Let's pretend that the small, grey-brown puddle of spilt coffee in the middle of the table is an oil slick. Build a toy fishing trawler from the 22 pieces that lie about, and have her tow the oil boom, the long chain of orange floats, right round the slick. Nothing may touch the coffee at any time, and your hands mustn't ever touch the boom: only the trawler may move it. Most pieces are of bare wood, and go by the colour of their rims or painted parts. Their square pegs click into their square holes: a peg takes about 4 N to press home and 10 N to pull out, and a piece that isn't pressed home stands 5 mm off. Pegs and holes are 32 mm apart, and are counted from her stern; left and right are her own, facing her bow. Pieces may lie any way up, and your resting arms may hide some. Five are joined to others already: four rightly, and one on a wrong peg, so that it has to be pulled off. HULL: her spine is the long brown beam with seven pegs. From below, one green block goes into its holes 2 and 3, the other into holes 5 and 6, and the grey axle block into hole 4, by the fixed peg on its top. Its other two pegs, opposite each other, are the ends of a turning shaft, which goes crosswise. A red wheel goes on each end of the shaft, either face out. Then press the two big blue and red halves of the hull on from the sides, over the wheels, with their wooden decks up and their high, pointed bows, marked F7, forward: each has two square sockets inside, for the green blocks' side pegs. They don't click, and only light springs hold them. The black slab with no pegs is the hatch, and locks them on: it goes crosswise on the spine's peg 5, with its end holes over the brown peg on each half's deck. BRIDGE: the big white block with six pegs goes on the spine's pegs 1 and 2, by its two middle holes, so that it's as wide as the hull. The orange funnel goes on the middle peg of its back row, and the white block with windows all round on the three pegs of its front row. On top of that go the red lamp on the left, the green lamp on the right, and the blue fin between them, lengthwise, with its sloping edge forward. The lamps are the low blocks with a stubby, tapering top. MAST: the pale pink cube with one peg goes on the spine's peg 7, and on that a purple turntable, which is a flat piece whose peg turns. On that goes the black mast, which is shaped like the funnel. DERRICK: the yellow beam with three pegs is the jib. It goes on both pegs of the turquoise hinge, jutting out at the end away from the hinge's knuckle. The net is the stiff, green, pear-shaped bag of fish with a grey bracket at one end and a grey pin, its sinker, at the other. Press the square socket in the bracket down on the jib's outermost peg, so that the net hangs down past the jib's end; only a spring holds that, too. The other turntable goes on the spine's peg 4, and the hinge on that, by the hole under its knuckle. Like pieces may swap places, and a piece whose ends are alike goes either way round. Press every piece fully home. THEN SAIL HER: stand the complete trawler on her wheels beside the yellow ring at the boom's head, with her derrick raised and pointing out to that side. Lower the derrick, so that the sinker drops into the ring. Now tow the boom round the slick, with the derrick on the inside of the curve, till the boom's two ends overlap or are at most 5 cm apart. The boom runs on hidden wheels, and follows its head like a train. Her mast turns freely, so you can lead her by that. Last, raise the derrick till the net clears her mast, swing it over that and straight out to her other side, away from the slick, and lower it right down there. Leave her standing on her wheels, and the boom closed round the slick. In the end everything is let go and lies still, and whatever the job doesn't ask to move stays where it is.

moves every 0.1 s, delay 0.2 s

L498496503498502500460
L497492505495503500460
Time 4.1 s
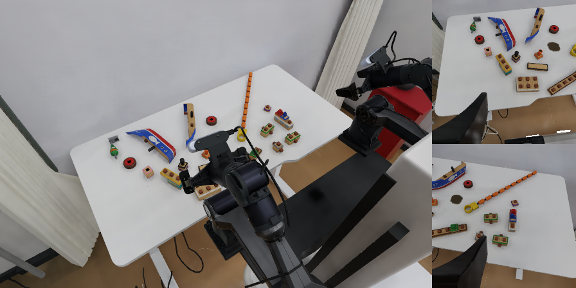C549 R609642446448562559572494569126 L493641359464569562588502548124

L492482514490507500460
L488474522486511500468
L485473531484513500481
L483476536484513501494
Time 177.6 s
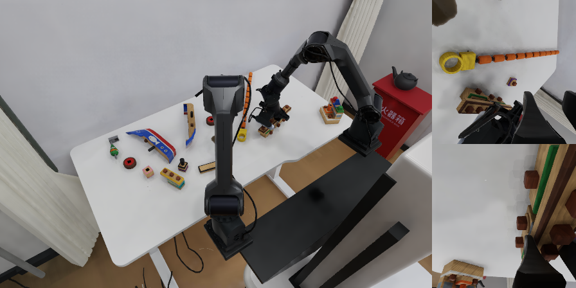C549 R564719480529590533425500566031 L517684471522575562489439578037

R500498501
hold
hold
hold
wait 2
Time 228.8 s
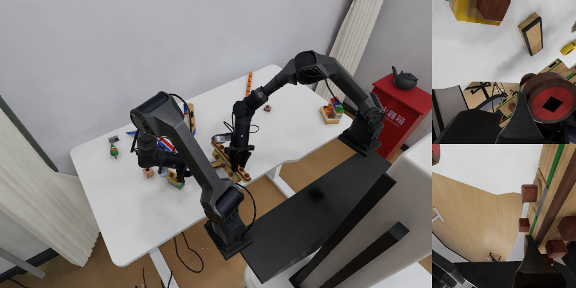C549 R517708401492577437571549550031 L481704404568566531505454588051

L527492501504490488490
L522500503504491491490
L520504503503492491490
L519505502502493492490
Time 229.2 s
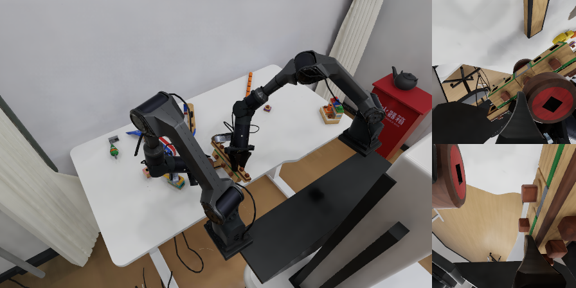C549 R517708401492577437571549550031 L491702403571557542487452587051

L516502502502495493490
L515500504502497495490
L514500505502498496490
L514500505502499496490
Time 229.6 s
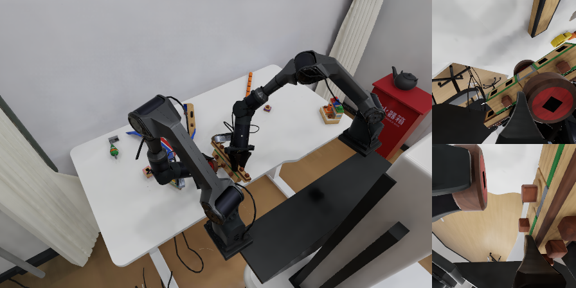C549 R517708401492577437571549550031 L494705403570553548479451585051

L514501505501499496490
L513501505501499496490
L513500504501499496490
L510498503501499497490
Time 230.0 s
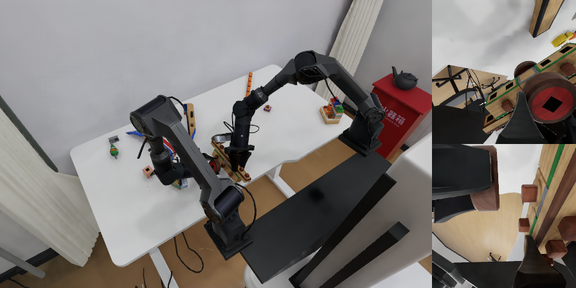C549 R517708401492577437571549550031 L496707405570552548479451585051

L508497502501499497490
L507496501501499497490
L507496501501499497490
L507496501501499496490
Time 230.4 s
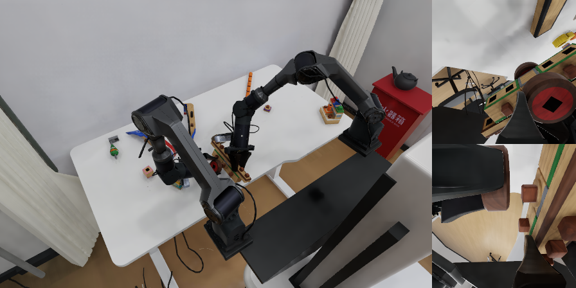C549 R517708401492577437571549550031 L498707406570552548478451584051

L507496500501499496490
L506496500501499497490
L505496501
L503497502
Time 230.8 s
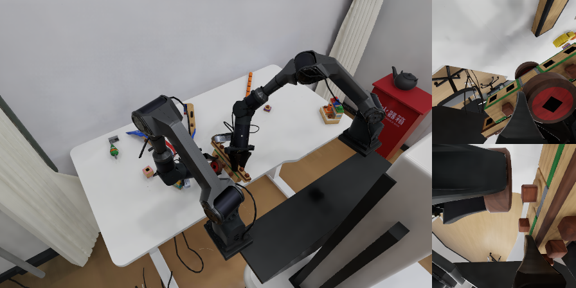C549 R517708401492577437571549550031 L499708405570552549477451584051

L501498501
hold
hold
hold
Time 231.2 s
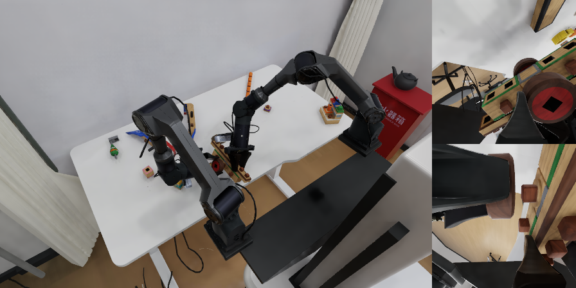C549 R517708401492577437571549550031 L500707406571550550476451584051

hold
L503501500500500499490
L506501501500500498490
L506501501
L504500501
hold
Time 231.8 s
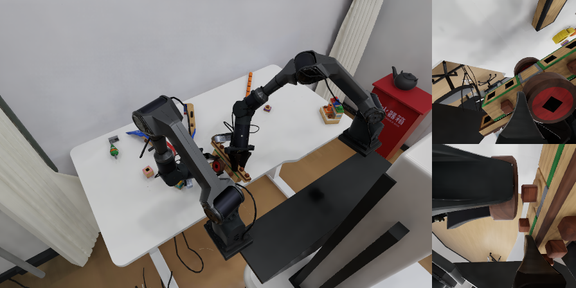C549 R517708401492577437571549550031 L500707406572549550475451584051

hold
hold
L501501500
L502501500
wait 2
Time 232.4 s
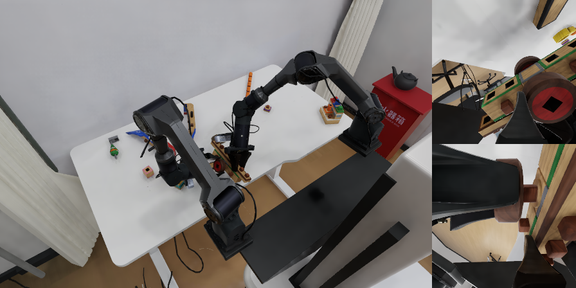C549 R517708401492577437571549550031 L501707406572549550475451584051

hold
L500501500
L501502501
L501502501
L502502502
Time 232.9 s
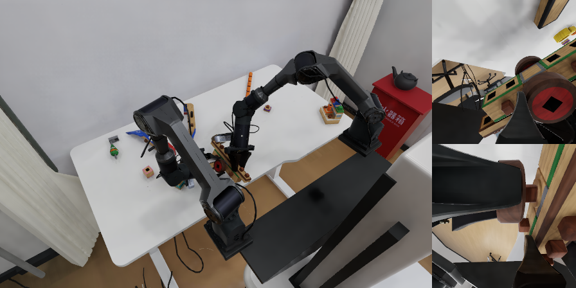C549 R517708401492577437571549550031 L502707406572549550475451584051

L502502503
L501502502
hold
hold
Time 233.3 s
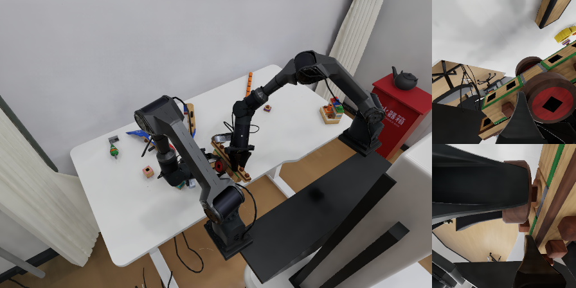C549 R517708401492577437571549550031 L502708406572548550475452584051

hold
R498498500499500501490 L501501501500501500490
R496496499499500502490 L503502502
R494494498499500503490 L505503502499502499490
R493493498499501503490 L505503502
R493493498499501503490 L504503502
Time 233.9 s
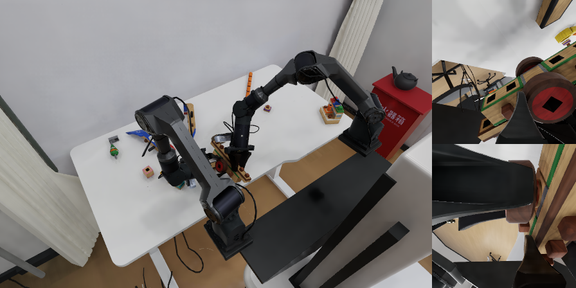C549 R517708400492577436571549550031 L503708407572548550475452584051

R492493499499501504490 L503502502
R492493499500501504490 L502501501
R491493500500500504490 L502501501
R491493500500500504490 L501501501
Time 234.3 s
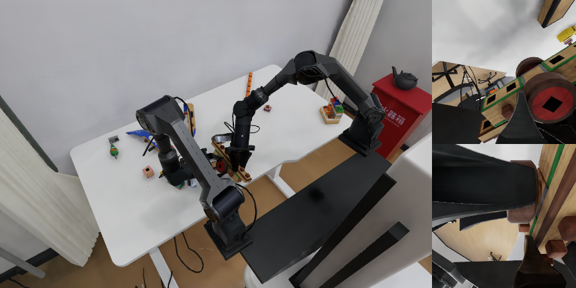C549 R518708401492576436572549550031 L504708407573548549475452584051

R491492500500500504490 L501501501
R492493500500500504490
R492493500500500503490
R493494500
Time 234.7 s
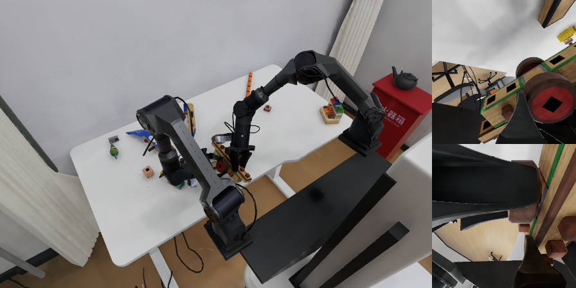C549 R518708401492576436572549550031 L504709407573548549475452584051

R495496499
R495496499
R496496499
R496496499
R496497499
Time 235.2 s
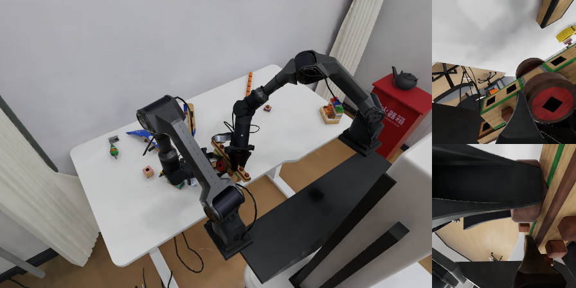C549 R517708401491576436572549549031 L504708408573548549475452584051

R497497499 L501501499
R497497499 L501501498
R497497499 L502501498
R497497499 L502501498
R497497499 L502501498
R497497499 L501501498
R497497499 L502501498
R497497499 L502501498
R497497499 L502501498
R499499499 L501501499
R501501500500500500490 L500501499
R503503501500500499490
R505505502501500498490 L500501499
R505505502 L500501499500500501522
R504504501 L500501499500500501522
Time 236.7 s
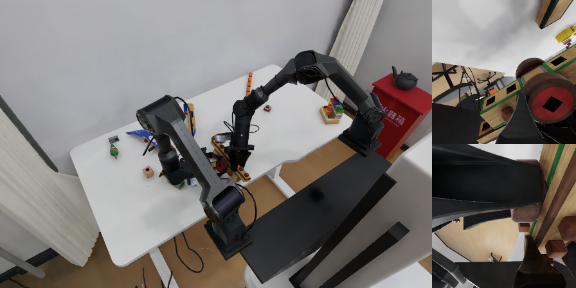C549 R517708401491577436571549550031 L503708408573548549475452584051

R504504501 L500501499500500501518
R508507501500500497490
R508507502500500497490
R508507502500500497490
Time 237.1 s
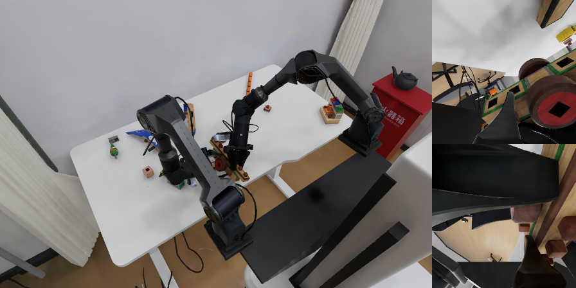C549 R516707401490577436570550550031 L504709408573548549475452584072

R507507501500500497490
R507506501
R506506501
R506506501
R506505501
R505505500
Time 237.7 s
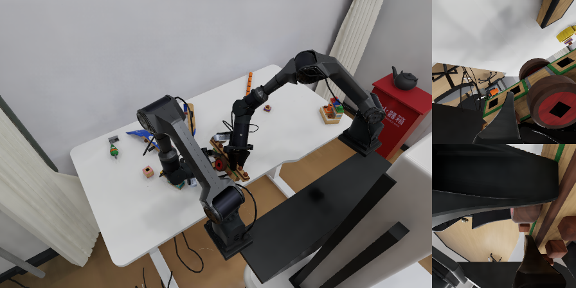C549 R516707401490577436570550550031 L504709408573548549476452584072

R505504500
R505504500 L499498501
R504504500 L499498501
R503503500 L499498501
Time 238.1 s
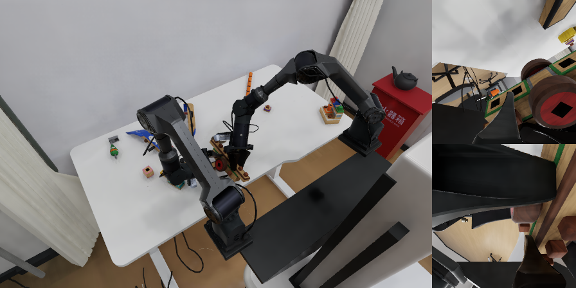C549 R516707401491577436570550550031 L504709407573549548476452585072

R502502500 L499498501
R502502500 L499499501
R502502500
R502501500 L499499501
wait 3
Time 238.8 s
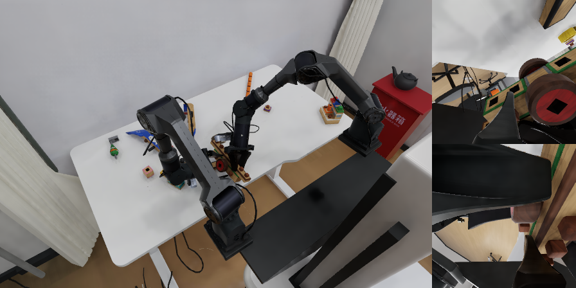C549 R517708401491577436571550550031 L504709407573549548476452585072

hold
L493494496
L486489492
L482486488
L482485484
L490489488
L497494493
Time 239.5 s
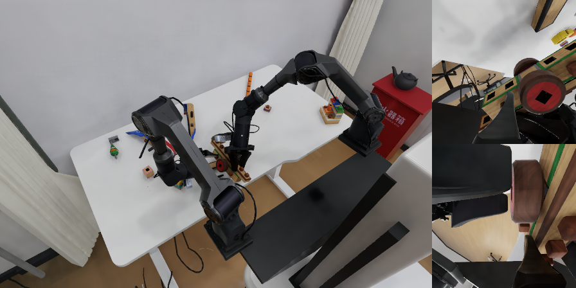C549 R517708401492577436571549550031 L500707406572549550474452584072

R500491500 L502497497
R500483500 L502498498
R514485505502502495490 L502498498
R528490510504503491490 L502498498
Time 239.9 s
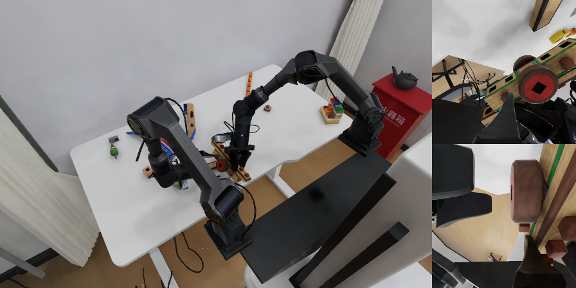C549 R517708401492577436572549550031 L496705403572549550474452584072

R526496510504503492490 L501499499
R528505513505503492490
R528510516506503492490
R532515519506503491490
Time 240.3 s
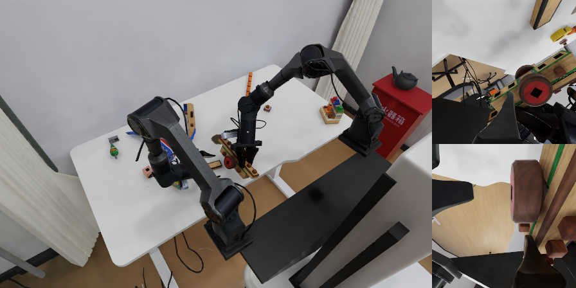C549 R526705403498579439577540550031 L497704403572549549475452584072

R522511515505503494490
R521508519505503495490
R523504524506503496490
R528504530507504495490
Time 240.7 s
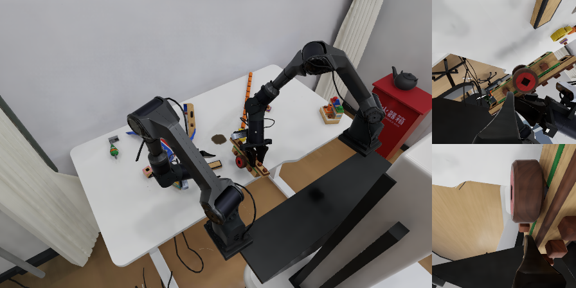C549 R536709407505582443582530550031 L497704403573548549475452584072

R521503524506503497490
R518500527505503498490
R518496531505502499490
R521494537506503499490
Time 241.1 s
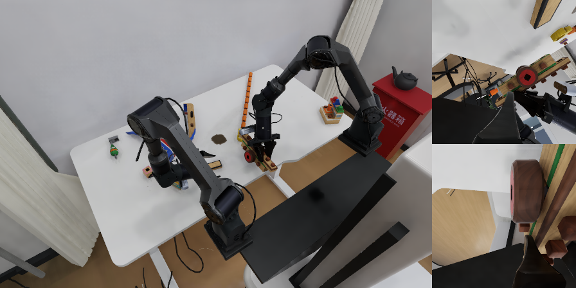C549 R545710415509584447585522548031 L497704403573548549475452584072

R516496529505501500490
R517498529505501500490
R519499531506500500490
R523499536506500499490
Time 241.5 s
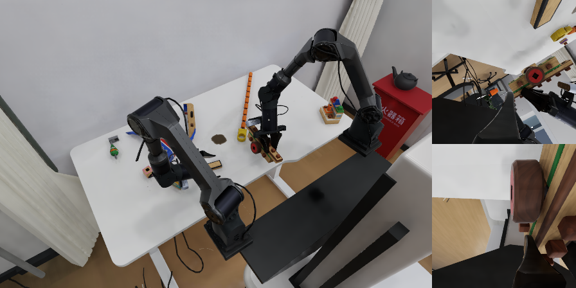C549 R551708424509586450586518547031 L497704403573548549475452584072

R517500529505500500490
R518503529506499499490
R522505530506498499490
R526507535507498498490
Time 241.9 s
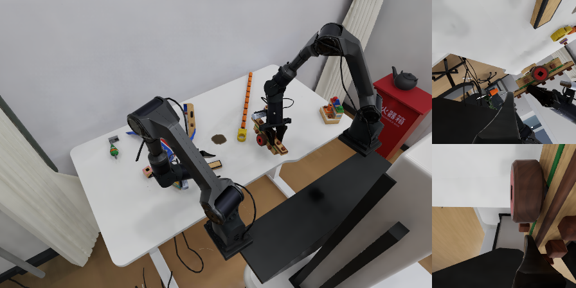C549 R557707434510588454587515547031 L497704403573548549475452584072

R520505527506498499490
R520507527506497499490
R523509528506496499490
R528511533507495498490
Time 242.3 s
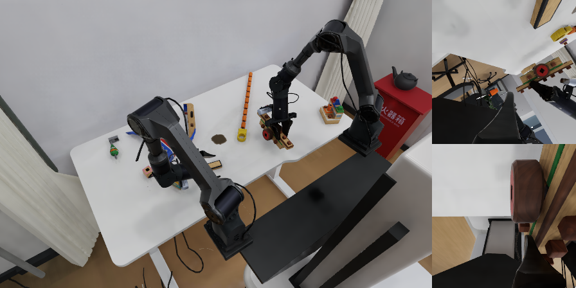C549 R564709442513590458587510548031 L497704403573548549475452584072

R522509525505496498490
R522510523505496498490
R522512521504496498490
R523513520504496498490
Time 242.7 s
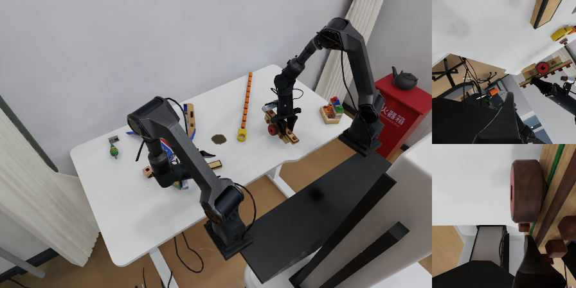C549 R572711450516592463586506551031 L497704403573548549475452584072

R520512517503497498490
R516510514503497498490
R511512510502498499490
R507513506
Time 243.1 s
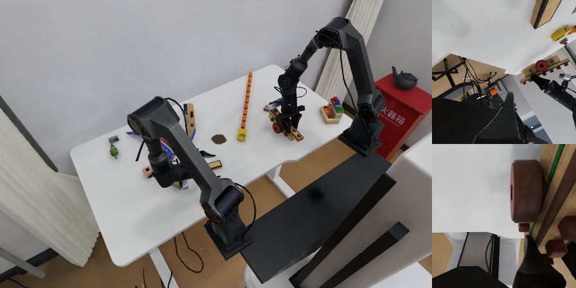C549 R578714456519592467584502554031 L497704403573548549475452584072

R505513504
R504512503
R504512503
R503509503
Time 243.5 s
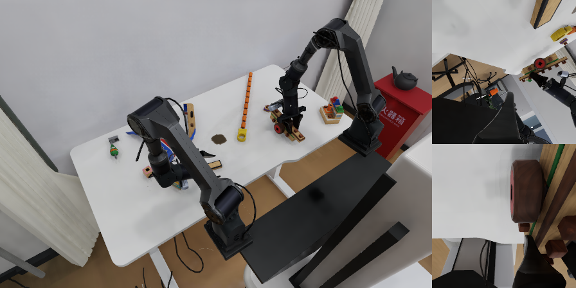C549 R580716458521592468584500555031 L497704403573548549475452584072

R502507502
R501506502
R501507502
R501507502
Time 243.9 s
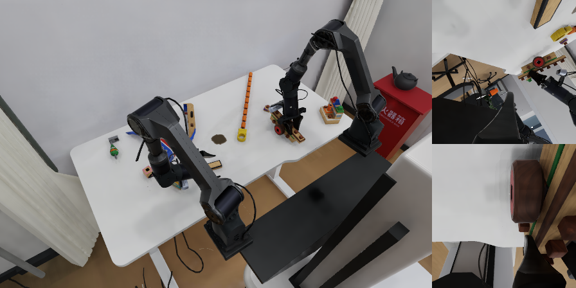C549 R581719459521592468584500555031 L497704403573548549475452584072

R500506502
R500504503
R500504503
R500503503
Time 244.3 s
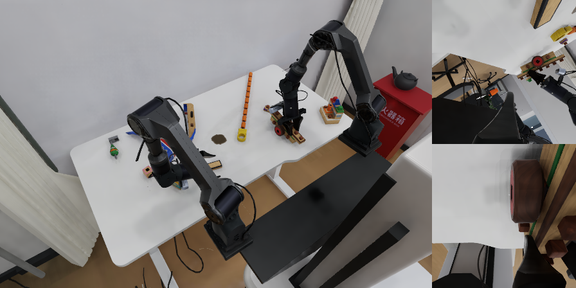C549 R582720459521592468583500555031 L497704403573548549475452584072

R500503503
R499502502
R500502501
hold
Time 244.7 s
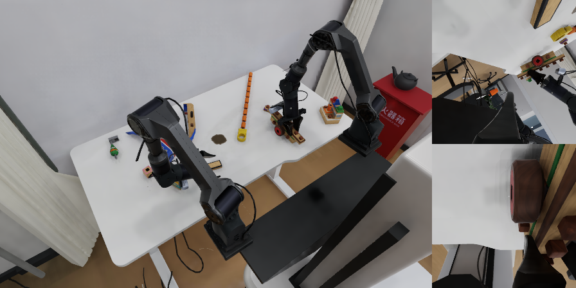C549 R582720459521593468583500555031 L497704403573548549475452584072

hold
hold
R500500500500499500521
R500500500500499500521
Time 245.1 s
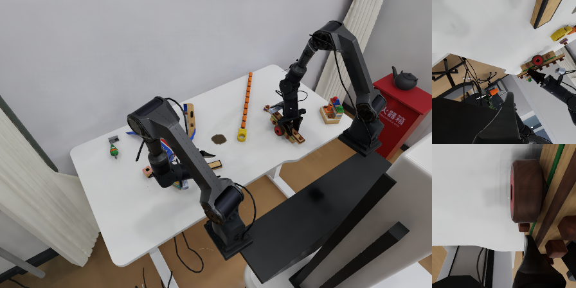C549 R582721459520593469583500555031 L497704403573548549475452584072

R500500500500499500517
hold
hold
hold
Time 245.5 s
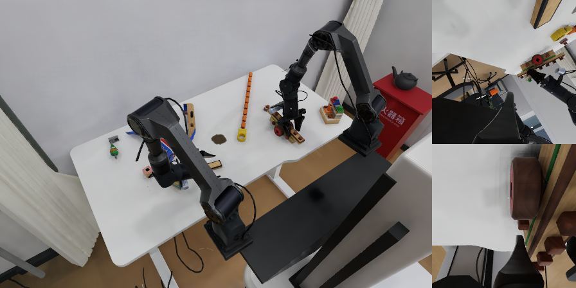C549 R582721459521593469583500556051 L497704403573548549475452584072

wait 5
R498492503 L499492501500500500460
R496484505 L497483502499500499460
R496473508501500500500 L484487509496499499466
R496465509501501501500 L473494515492498499485
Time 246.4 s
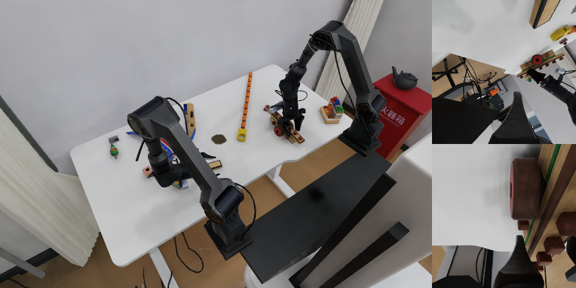C549 R581720460521593469582501557051 L496703403572549549475452584048

R498462510 L464502519489497499495
R501459509502502502500 L461506520488496500500
R504457508504502503500 L462509518488495500500
R506456506504502504500 L464513517487494500500
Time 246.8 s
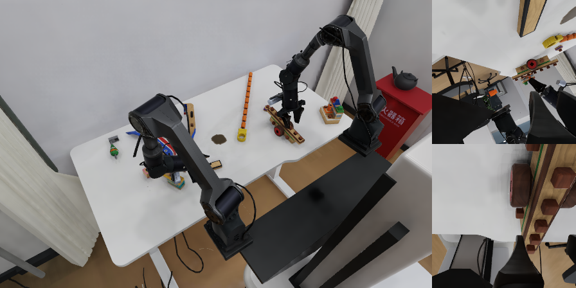C549 R579710463519594471581502558051 L488701408572552546474459587023

R508468502502502502500 L475512511490495499500
R512469499502502502500 L474512511489495499500
R514466498503502502500 L470513512489494500500
R516460498504502503500 L464514515487493501500
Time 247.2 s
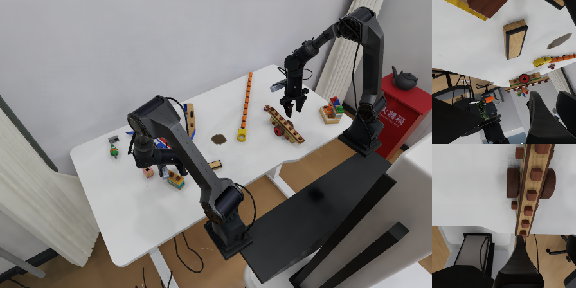C549 R579697466513596476582503557051 L477704414569558543470469590023

R513469498503501502500 L472511510490494501500
R515471496503501502500 L472510510490493501500
R517469495504501502500 L469511511489492502500
R520464494505501503500 L462512514488490503500
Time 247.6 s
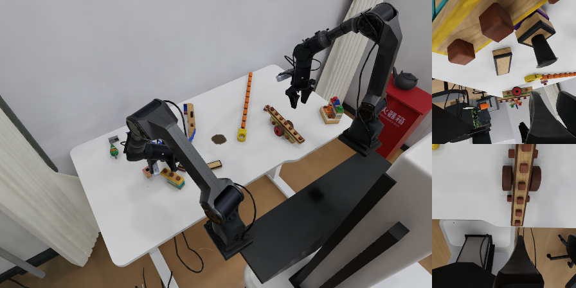C549 R581685467508598482582504557051 L466708419566564540465479591023

R516474494503501502500 L471509510490492502500
R514481494502501501500 L470509510491491502500
R512486494501501501500 L467509511490490503500
R513486494501501501500 L461509513489488504500
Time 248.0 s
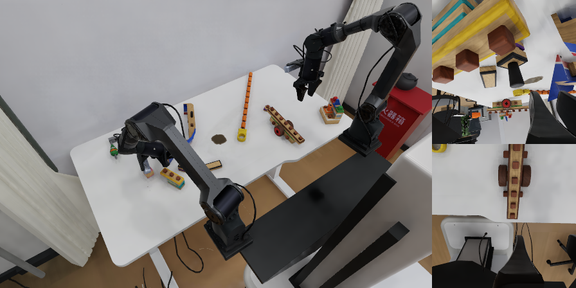C549 R585675466504599488582504557051 L456710423560570538458487590023

R510491495 L458507514488486505500
R507496496 L458506514489485505500
R505499497 L462505512490486504500
R505500497 L466504509492487504500
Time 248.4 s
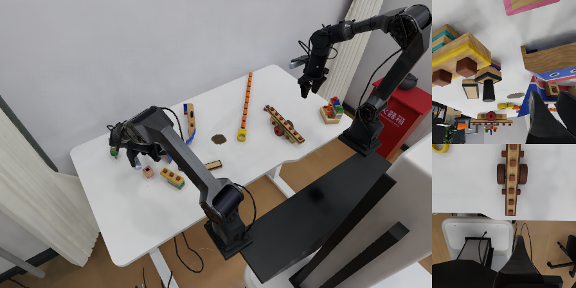C549 R587671465502599490582505557051 L443712428551578537448494585023

R505500497 L471503507493488503500
R504500498 L476503506494489503500
R502500499 L480503505495491502500
L484503504496493502500
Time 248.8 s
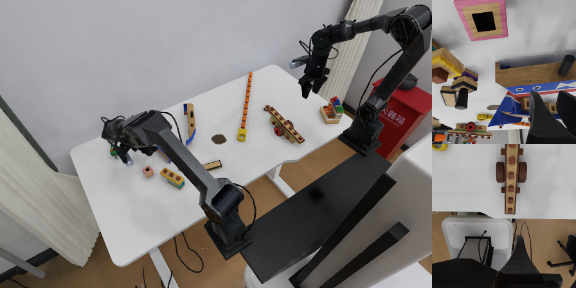C549 R588671465502599489582505556051 L432712432542583536438498578023

L487503502497494502500
L489503502498495502500
L489503502498495501500
L489503503499495502500
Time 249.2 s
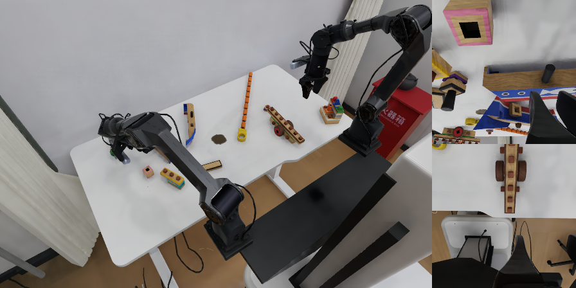C549 R589671465502599489582504556051 L428712433538586535432500574023

L489502503499495502500
L490502502499496502500
L492503502499496501500
L494503500
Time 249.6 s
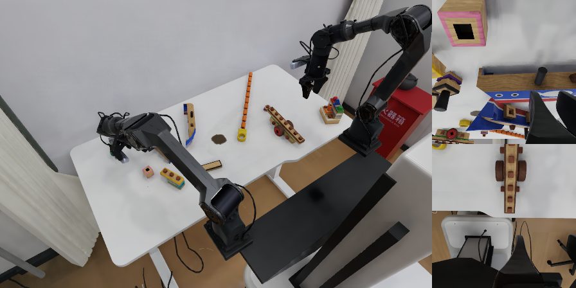C549 R589671465502599489583504556051 L425712434536587535430500571023

L496504500
L497503500
L497503500
L497503500
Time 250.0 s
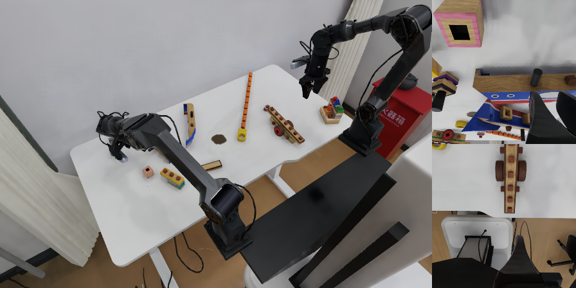C549 R589671465502599489583504556051 L424712434535587535428500570023

L497502500
L498501500
hold
hold
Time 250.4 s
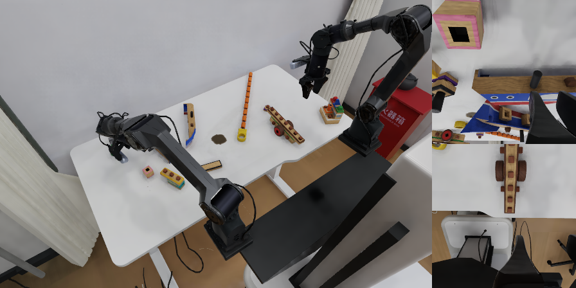C549 R589671465502599489583504556051 L424713434535587535428501569023

hold
L501507502
L503513505
L505518507
L506519508
L507515510
L507512511
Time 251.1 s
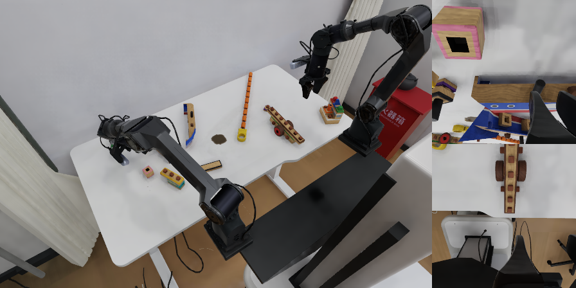C549 R589671465502599489583504556051 L424717434534587534427502568023

L506508511
L505507511
L505507510
L505507510
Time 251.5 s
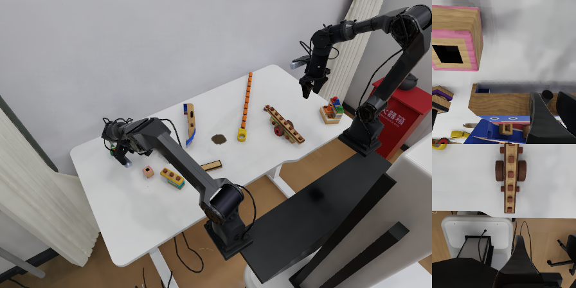C549 R589671465502599489583504556051 L425721435534588534427502568023

L506506510
L505504509
L504501508
L503499507
